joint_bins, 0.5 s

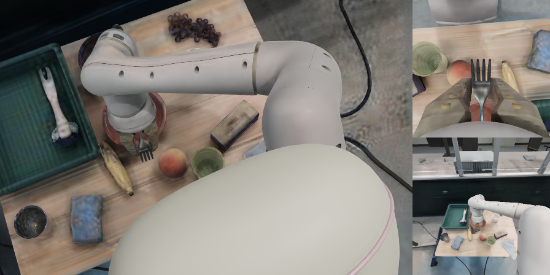R joints -5 47 61 78 -21 89 -118, 468 32 167, -37 4 -93, 11 99 0, 26. Camera 122 33 1277, 27 -12 -96, -41 -91 0

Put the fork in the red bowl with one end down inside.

139 126 109 123 140 127 119 0
